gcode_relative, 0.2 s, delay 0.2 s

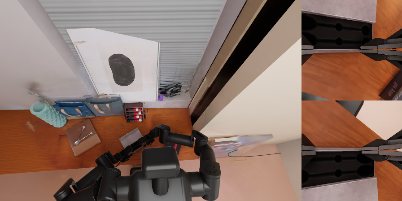R 279 86 59, -27 45 -85, 87 50 -1, 2. L 211 201 58, 26 -45 -85, -86 -51 0, 2. Camera 52 33 1358, 45 -2 -90, -5 -100 -1

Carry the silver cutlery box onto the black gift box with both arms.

T1 G91 G1 X-0.6 Y0.1 Z5.8 A0.0 B0.0 C0.0 S0.0
T2 G91 G1 X-0.8 Y0.1 Z5.7 A-0.1 B0.1 C0.0 S0.0
